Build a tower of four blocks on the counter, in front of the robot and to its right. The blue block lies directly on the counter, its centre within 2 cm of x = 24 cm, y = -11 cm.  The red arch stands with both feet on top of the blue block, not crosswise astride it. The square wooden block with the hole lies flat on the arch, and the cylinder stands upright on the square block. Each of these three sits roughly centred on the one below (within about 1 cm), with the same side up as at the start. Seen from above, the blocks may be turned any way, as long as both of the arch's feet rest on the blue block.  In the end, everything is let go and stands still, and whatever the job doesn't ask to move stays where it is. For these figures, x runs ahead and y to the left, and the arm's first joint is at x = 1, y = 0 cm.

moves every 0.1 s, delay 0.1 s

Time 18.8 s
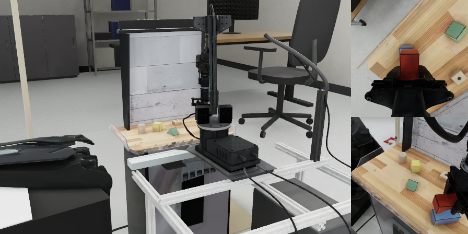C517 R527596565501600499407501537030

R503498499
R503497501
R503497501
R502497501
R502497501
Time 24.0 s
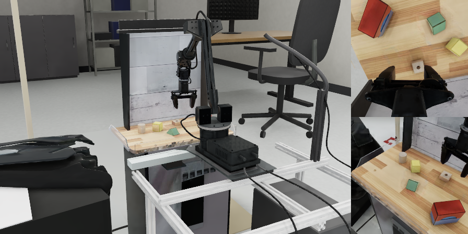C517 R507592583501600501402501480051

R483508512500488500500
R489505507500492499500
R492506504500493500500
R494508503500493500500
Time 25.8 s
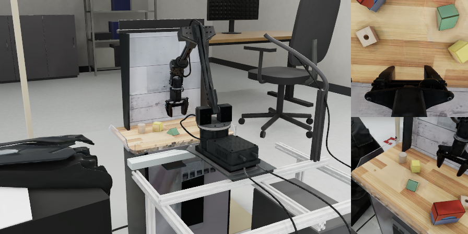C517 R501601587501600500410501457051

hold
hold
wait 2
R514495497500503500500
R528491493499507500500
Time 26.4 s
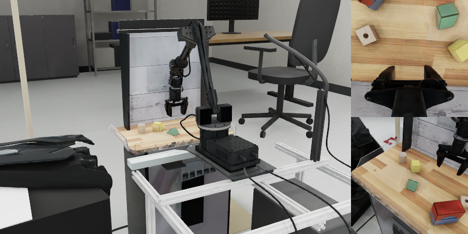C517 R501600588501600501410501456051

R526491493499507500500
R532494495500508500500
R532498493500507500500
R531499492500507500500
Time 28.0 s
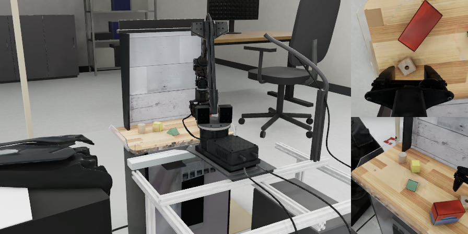C517 R525600582501600500404501473051

R502500499
R502500499
R502500499
R502500498
R502500498
R502499500
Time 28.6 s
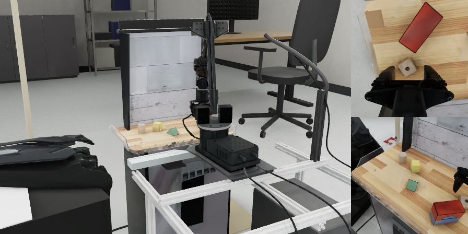C517 R526600582501600500404501474051

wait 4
R500503499499499500500
R499506500499498500500
R499508499
R499509499500497500500
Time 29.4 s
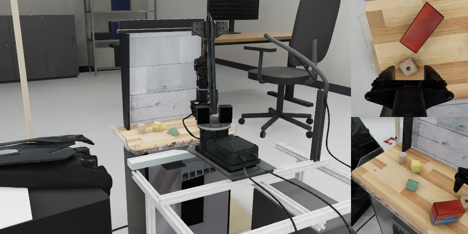C517 R526601582501600502404502473051

R499510499499497500500
R498510498498497500500
R498510499499497500500
R498510499499497500500
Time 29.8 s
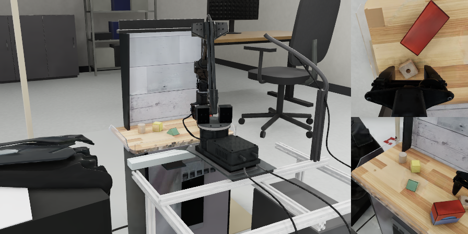C517 R526604582502600501404502470051

R498510498498497500500
R497510498499497500500
R498510499
R498510498499497500500
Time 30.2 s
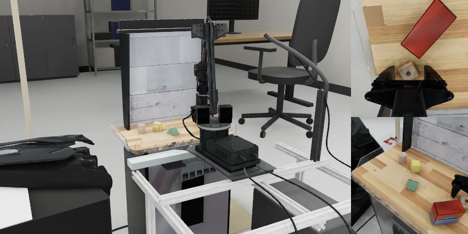C517 R526606582502600501405502469051

R498508498498497500500
R498506498
R498503499
R498502499
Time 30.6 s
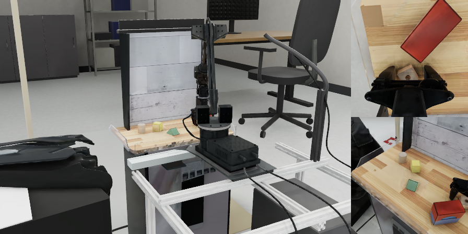C517 R526608582502600500406502467051

R498502500
R498502500
R499502499
hold
hold
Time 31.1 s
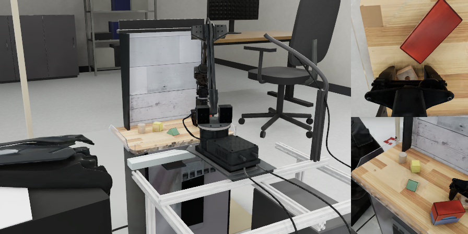C517 R526609581502600499406501467051

hold
R499500500500500500466
R500500501500500500466
R500500500500500500480
R500500499500500500489
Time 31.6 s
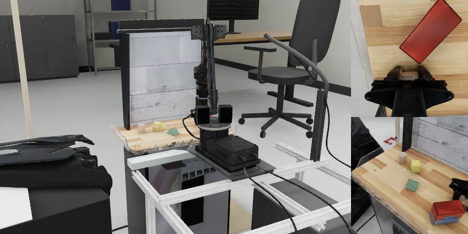C517 R526609581502600499406501466029

R500500500500500500489
R500500500500500500489
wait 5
R500476500
R500451501
R500438501
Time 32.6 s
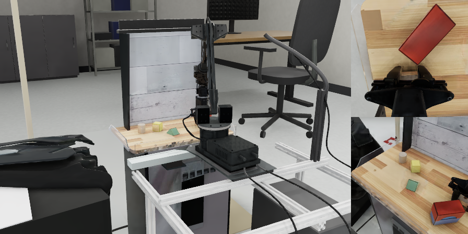C517 R526599579501600495406500466029

R502435502505500500490
R505442488504500499490
R508448476503500499490
R507473476
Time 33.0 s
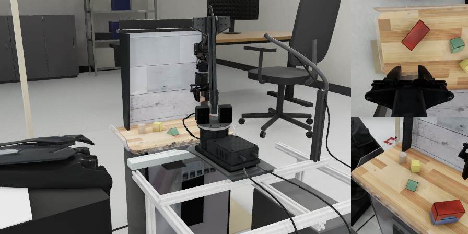C517 R525579576501600499406501465029

R506497481
R506505485
R506505489
R505503491
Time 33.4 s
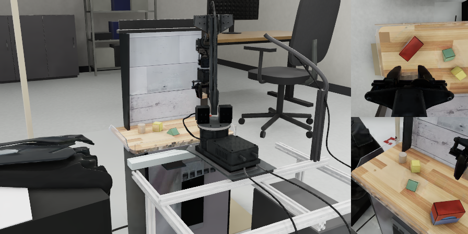C517 R527579569501600498406500465029

R504502492
R503502493501500499490
R504502494
R504502493
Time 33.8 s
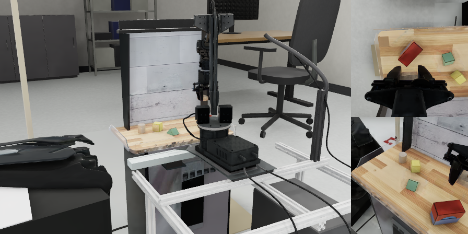C517 R527581566501600498406501465029

R504502494
R503500497
R503499499
R503499499
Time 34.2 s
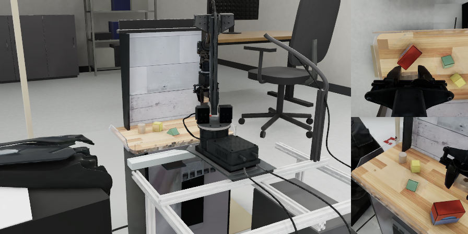C517 R527581564501600499406501465029

R503499500
R503499500
R503499500
R502499500
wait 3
R501502497
R502503494
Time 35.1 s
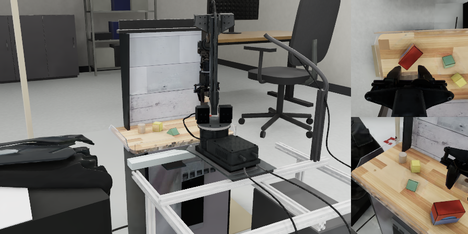C517 R528581564502600499406501465029

R502503494
R502503495
R501504494
R501504495
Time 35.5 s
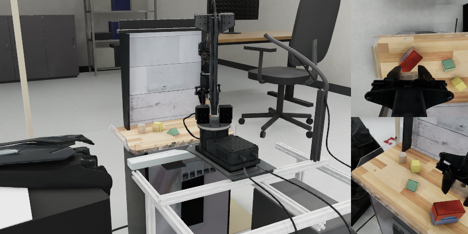C517 R529583562502600499406501465029

R501505496
R501506497
R501505497499500501490
R501506497
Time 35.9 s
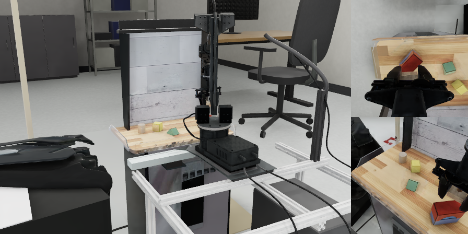C517 R529585560502600499407501464029

R501507498
R500508497
R500505498
R499506499
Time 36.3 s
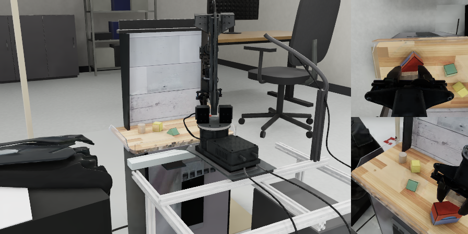C517 R530587560502600500407502465029

R500508500
R500509498
R499507498
R499507499
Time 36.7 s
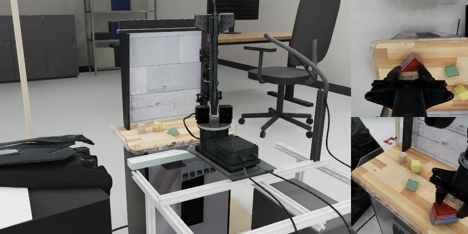C517 R530589559502600500407502464029

R499508499
R499509499
R499509499
R499509499
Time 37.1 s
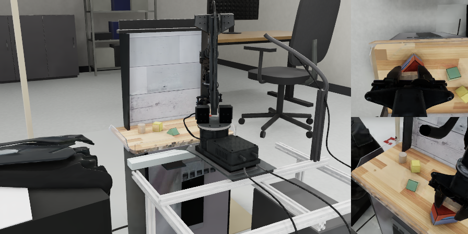C517 R530592560502600501407502465029

R499509499
R499506499
R499505499
R499505500
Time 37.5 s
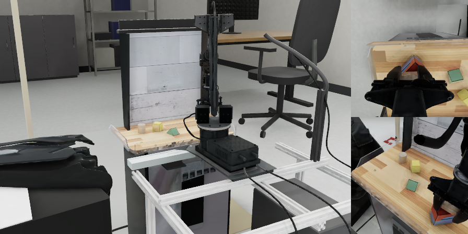C517 R530594560502600500406502465029

R499505499
R499505499
R499505499
R499505499
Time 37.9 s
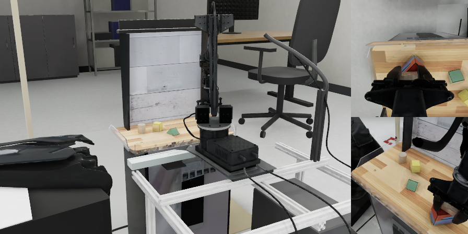C517 R530594560502600501407502464029

R500500500
R500500500500500500490
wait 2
R499501500500500500524
R499501500500500500524
R499501499499500501515
hold
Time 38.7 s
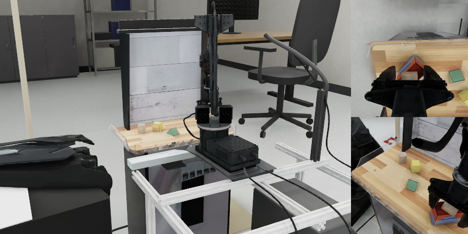C517 R530594560502600501407502464051

hold
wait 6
R500484500
R500467500
R486474504502496499500
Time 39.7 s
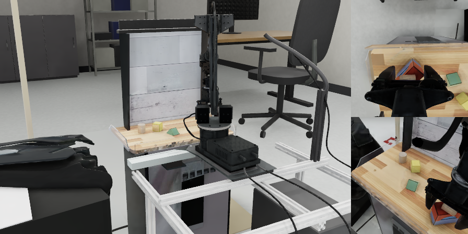C517 R530590557502600496407500464051

R470488508504491500500
R461497505502487500500
R473498503501491500500
R473498503501491500500
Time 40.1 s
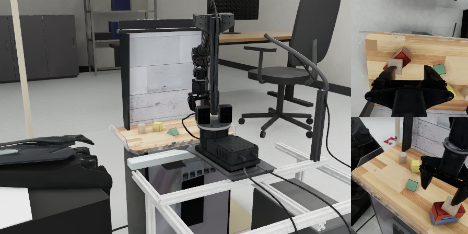C517 R518587560502600500413502451051

R467498504501490500500
R460499504501487500500
R473499503500491500500
R473499502500491500500
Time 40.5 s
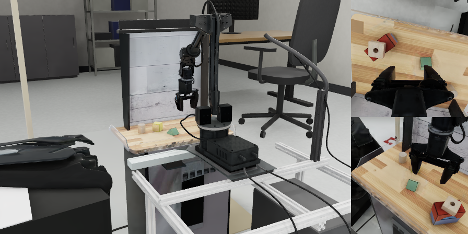C517 R508587561502600501420502440051

R467499503500490500500
R460499503500487500500
R473499501500491500500
R473499501500492500500
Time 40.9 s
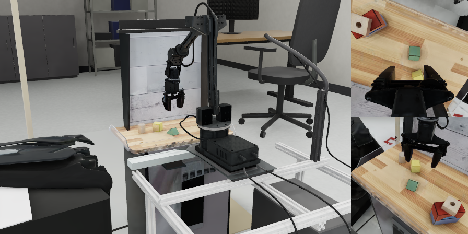C517 R495587563501600501429502429051

R467499502500490500500
R460499503501488500500
R473500500500492500500
R474503500500492500500
